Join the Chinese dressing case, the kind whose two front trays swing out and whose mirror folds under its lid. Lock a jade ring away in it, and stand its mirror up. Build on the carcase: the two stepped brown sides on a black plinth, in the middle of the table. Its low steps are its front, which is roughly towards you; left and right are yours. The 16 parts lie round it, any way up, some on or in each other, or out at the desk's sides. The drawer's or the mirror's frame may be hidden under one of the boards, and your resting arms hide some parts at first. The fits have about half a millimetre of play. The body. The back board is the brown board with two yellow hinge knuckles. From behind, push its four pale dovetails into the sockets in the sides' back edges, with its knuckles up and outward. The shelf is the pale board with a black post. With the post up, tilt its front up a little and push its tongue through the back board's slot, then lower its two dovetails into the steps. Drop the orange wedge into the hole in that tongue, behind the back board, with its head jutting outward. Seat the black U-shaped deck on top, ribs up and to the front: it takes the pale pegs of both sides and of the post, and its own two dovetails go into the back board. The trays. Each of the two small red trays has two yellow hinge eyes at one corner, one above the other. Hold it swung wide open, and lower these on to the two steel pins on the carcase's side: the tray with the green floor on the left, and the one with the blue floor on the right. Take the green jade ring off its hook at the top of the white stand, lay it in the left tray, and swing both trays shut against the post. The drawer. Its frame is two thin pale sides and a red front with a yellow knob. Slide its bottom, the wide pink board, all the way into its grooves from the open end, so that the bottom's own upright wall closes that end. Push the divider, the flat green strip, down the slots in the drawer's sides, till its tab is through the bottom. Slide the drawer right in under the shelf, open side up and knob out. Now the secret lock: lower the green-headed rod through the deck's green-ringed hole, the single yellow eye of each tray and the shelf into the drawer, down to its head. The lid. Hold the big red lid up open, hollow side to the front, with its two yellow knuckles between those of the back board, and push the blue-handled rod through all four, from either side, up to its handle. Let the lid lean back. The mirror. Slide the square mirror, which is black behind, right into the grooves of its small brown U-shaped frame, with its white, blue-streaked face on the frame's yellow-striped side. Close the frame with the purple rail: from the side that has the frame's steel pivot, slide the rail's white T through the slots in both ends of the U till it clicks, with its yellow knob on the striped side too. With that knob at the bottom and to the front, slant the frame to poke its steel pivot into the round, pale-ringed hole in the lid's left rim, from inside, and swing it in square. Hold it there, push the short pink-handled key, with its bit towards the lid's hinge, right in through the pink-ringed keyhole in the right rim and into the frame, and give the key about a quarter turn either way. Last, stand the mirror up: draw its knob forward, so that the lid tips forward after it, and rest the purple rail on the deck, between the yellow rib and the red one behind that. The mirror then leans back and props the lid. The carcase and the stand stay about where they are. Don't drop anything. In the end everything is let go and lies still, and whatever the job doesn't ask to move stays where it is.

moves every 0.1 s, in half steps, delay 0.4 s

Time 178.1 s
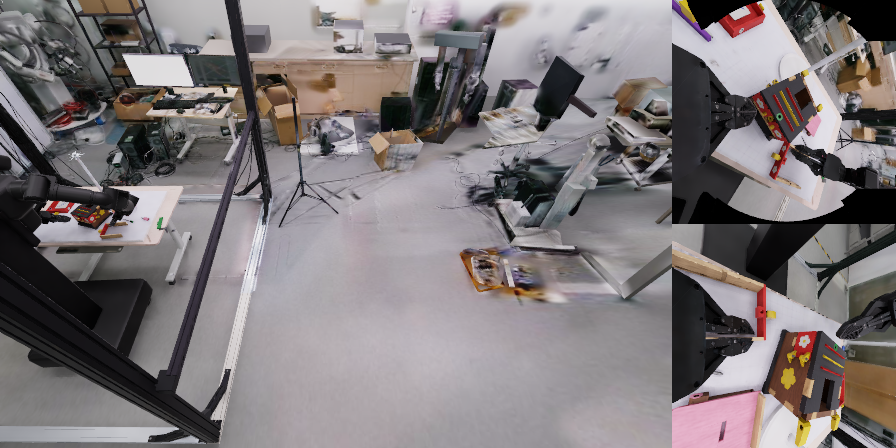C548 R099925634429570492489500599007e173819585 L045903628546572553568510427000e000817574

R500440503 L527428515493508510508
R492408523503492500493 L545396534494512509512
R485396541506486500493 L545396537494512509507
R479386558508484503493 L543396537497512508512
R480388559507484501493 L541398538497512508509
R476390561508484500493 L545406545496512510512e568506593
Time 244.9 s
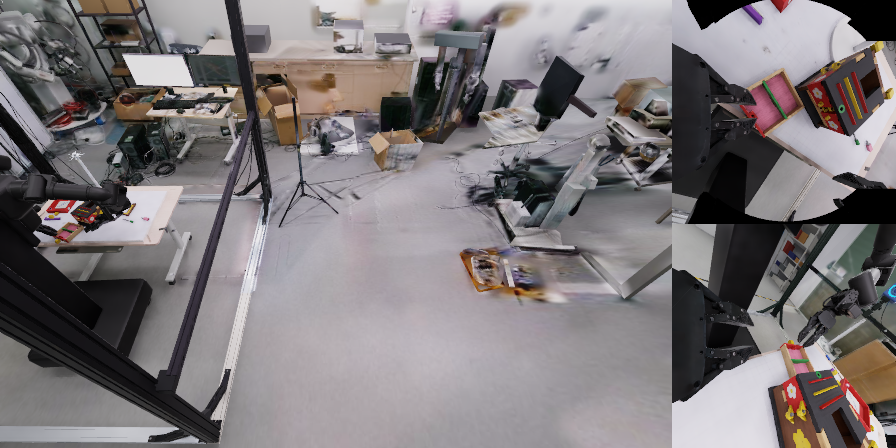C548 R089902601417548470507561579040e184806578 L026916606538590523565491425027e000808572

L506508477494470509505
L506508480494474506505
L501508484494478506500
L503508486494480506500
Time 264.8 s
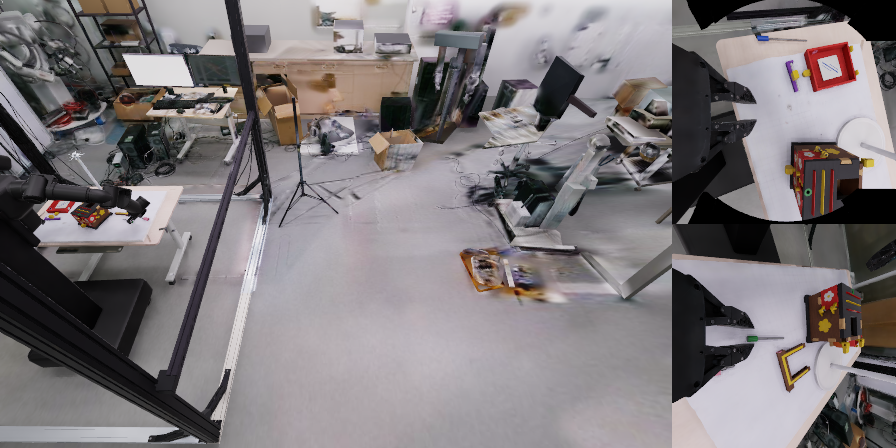C548 R131924643437574523535501594031e183808576 L007899617507596525597500475033e000801569

R492508506
R492510506
R496506504501500499469
R500502503501500499469
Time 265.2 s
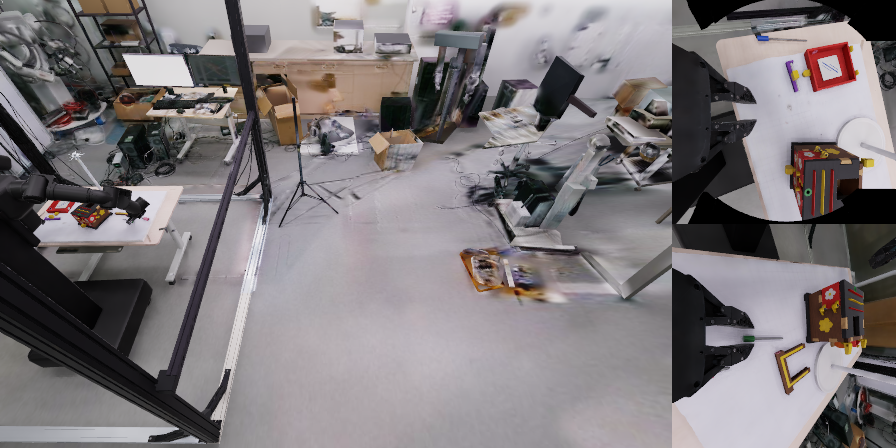C548 R130925644437574523535500594031e182810577 L007899617507596525597500475033e000801569

R501500501500500500479
R499498501500500500487
R499498501500500500487
R499498501500500500487
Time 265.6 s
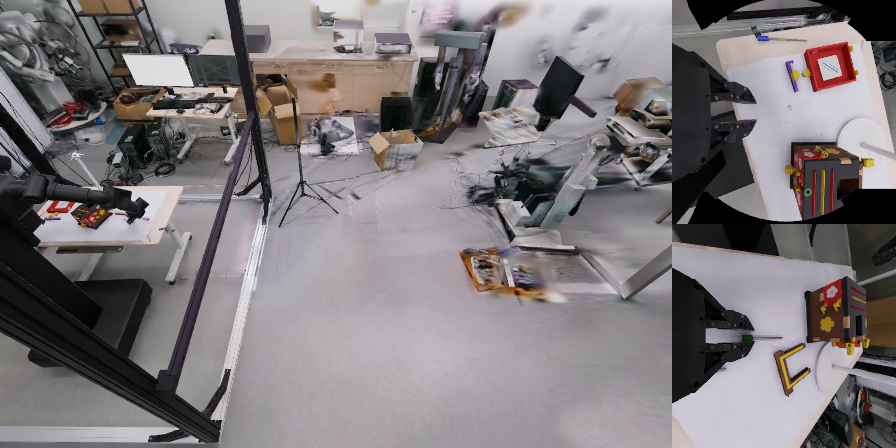C548 R129927645438574524535499594014e181811578 L007899617507596525597500475033e000801569

hold
hold
hold
hold
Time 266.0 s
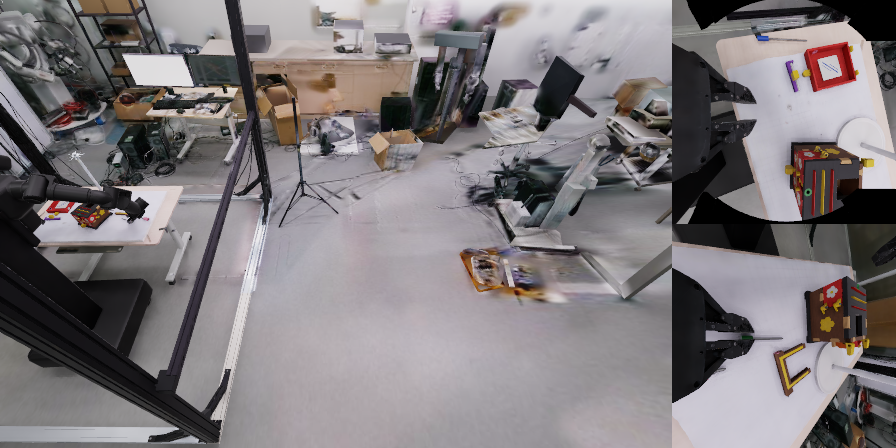C548 R129927645437574524535499594014e182810577 L007899617507596525597500475033e000803570

R500478500 L528508503493504496500
R499456499501498499490 L557516508486508492500
R499452501 L561516518489508492500
R483450497507490496490 L559516522489506492500
R472446492511484491490 L568518517484508490500
R470448493511486491490 L561516515489508492500
R469450492513484490490 L559516517489508492500
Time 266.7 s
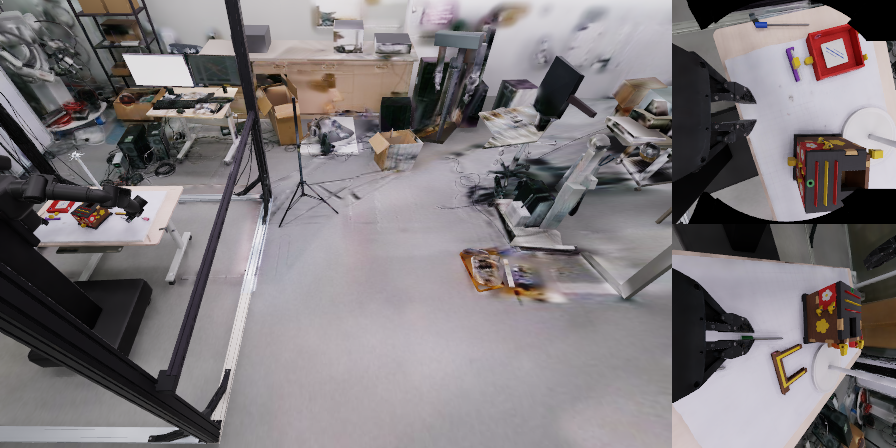C548 R129921644438575523534499594014e184806576 L015902617512598518595494471033e000808574

R463446489516480487490 L565520514484508490500
R465448490514482491490 L561516515487508493500
R465448490514482491490 L559516514487508493500
R465446490516482487490 L565518514484508490500e561538541
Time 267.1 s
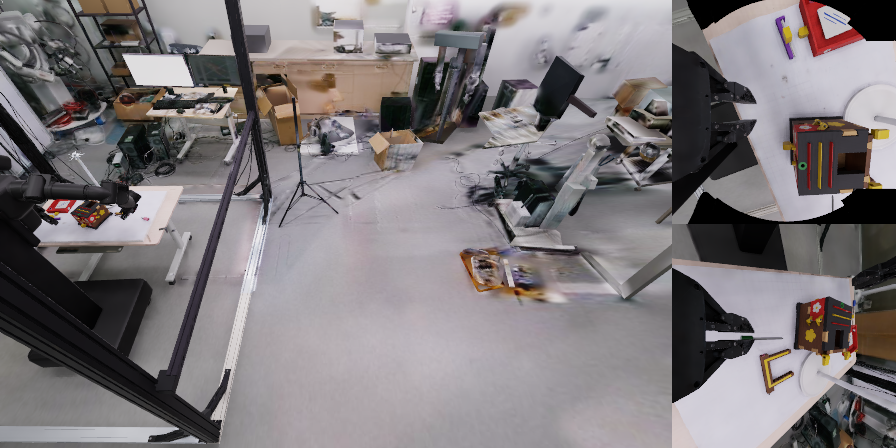C548 R123910641442578523521488597014e188797574 L029906619519598505593483466033e000818583

R463446492514484489490 L562516514487508490500e558534535
R463444492516482490490 L534508511494504494500
R460442489517478489490 L509502506
R465450490513482490490
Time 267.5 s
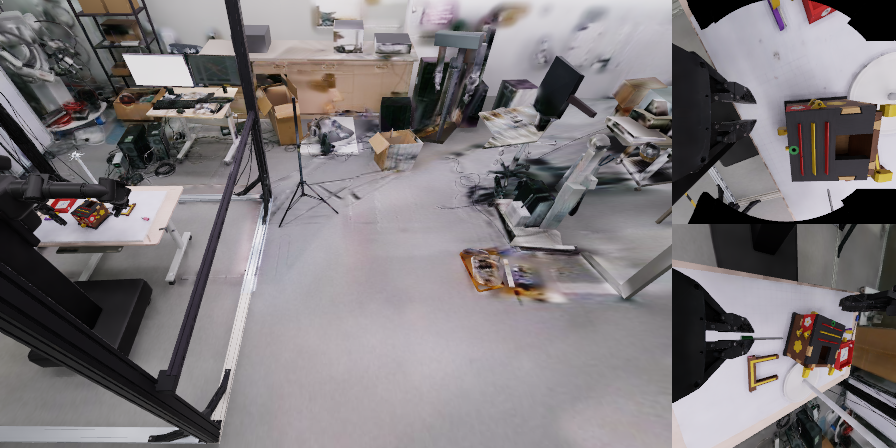C548 R117902639445580523509478597014e190791572 L040909621524597495590475463033e000824589

R465450490513484490490
R462444490516480487490
R465448490514482491490
R463450492517482489490
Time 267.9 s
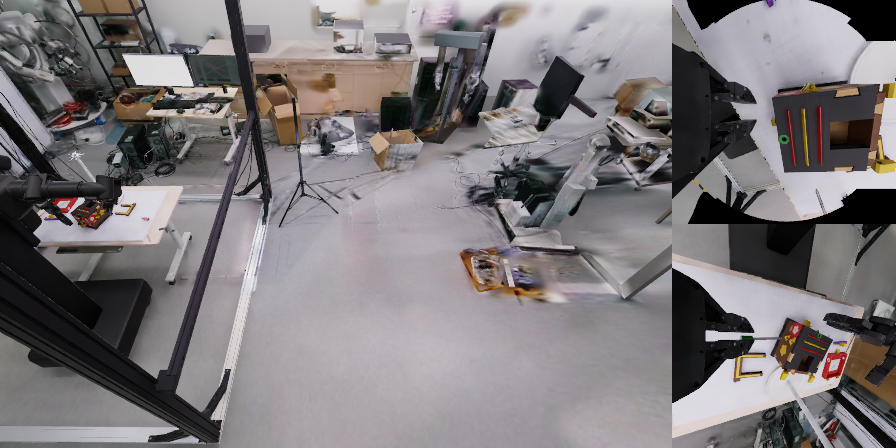C548 R109892636448582524494469595014e191786570 L044910622527596492588472462033e000827592

R462448487518478484490
R465460490511484491490
R470468496513484490490
R466468497518476484490
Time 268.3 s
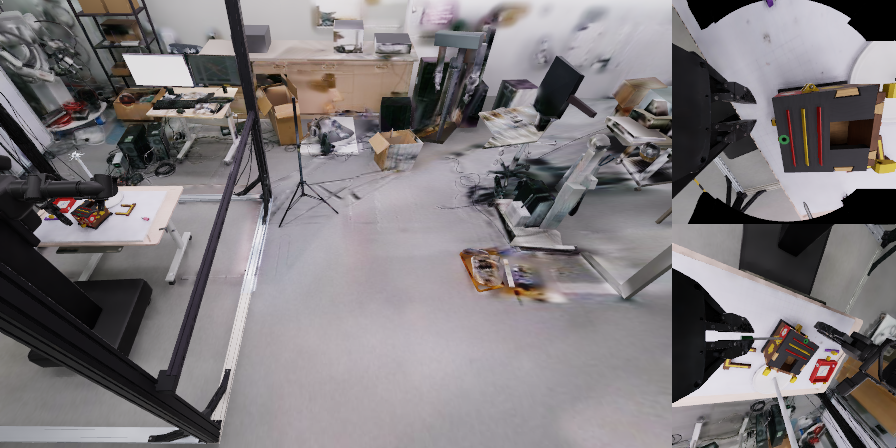C548 R104883634454585526479460589014e192784570 L044910622527596492588472462033e000827592

R452468492520472486490
R458478494520474486490
R463490494518474484490
R465498496518474484490
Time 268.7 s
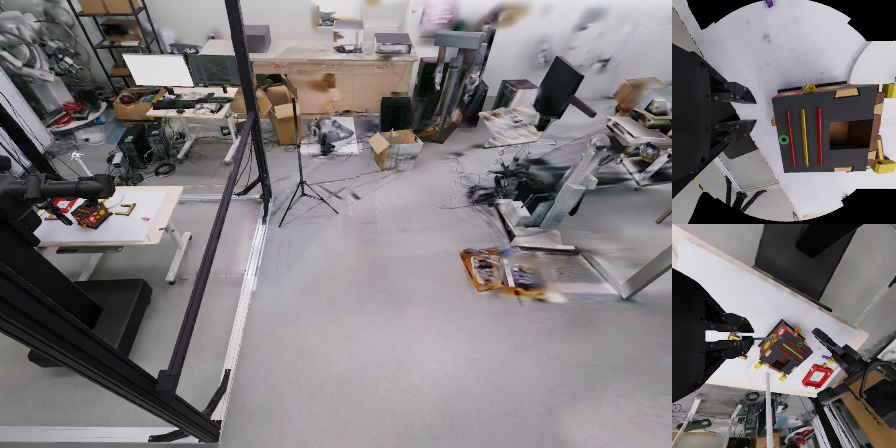C548 R097875632458586529461454580014e191785571 L044910622527596492588472462033e000827592

R465502496518474484490
R465502496517472483490e483550511
R466504497517474483490e483548511
R469504500518476484490
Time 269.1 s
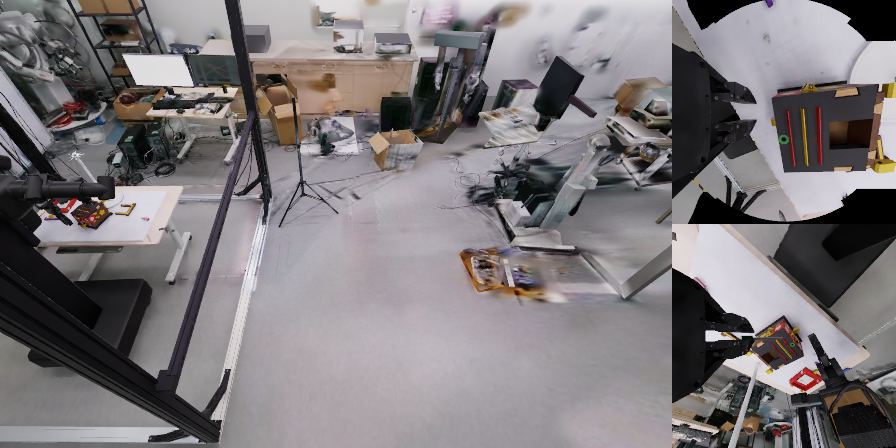C548 R090872633463586536439449561014e189793575 L044910622527596492588472462033e000827592

R469504497517474483490
R469502500518472482490
R467500504520472483490
R469502503518474484490
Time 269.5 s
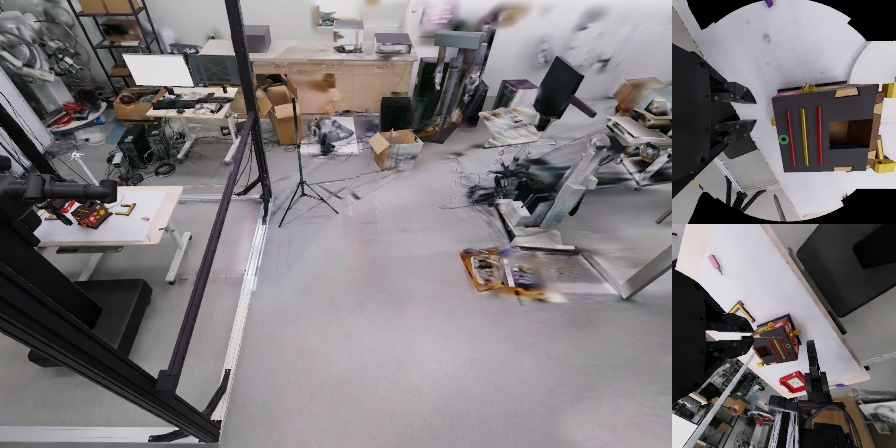C548 R084872633466585540425450543014e186801578 L044910622527596492588472462033e000827592

R469502503520474483490
R467500502520474483490
R467500502520474483490
R469500503520474483490
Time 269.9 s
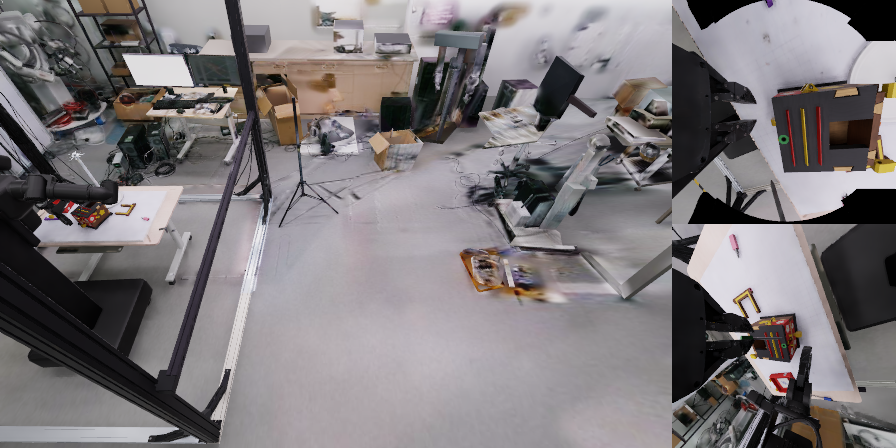C548 R077872633469583547411458517014e182807583 L044910622527596492588472462033e000827592

R469502503520474483490
R469500503520474483490e475526520
R469500503518474482490e473524521
R469498506520474483490
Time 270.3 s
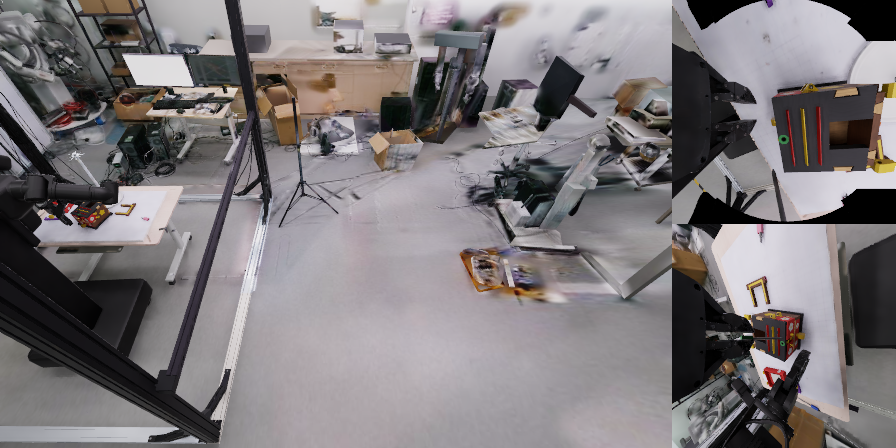C548 R072872633470580552406467497014e178811587 L044910622527596492588472462033e000827592

R470498507518476484490
R477500503516480487490
R480498503513484490490
R490500501507490493490
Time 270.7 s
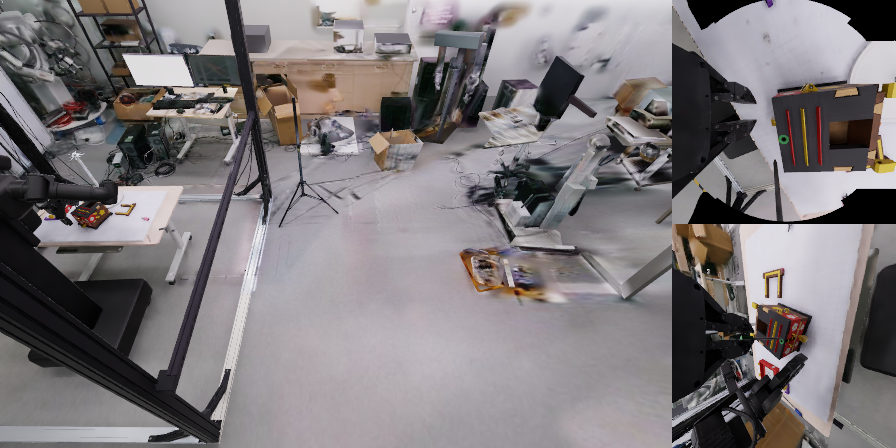C548 R065872634470576557405481474014e173815592 L044910622527596492588472462033e000827592

R489500503507492493490
R487500504508490491490
R484500501510486493490
R486500503511486491490
